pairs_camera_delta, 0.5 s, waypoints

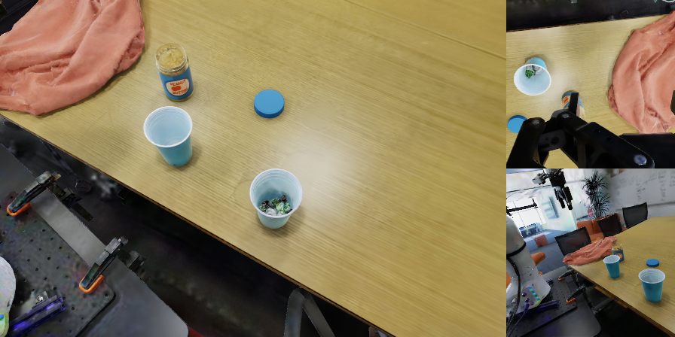R -343 -208 477, -10 29 95, -82 -56 8, 88. Camera 772, -1 -45 -89

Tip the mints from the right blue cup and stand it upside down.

position x=+126 y=+95 z=+52 rotation rx=-1.0 ry=-13.1 rz=+36.5
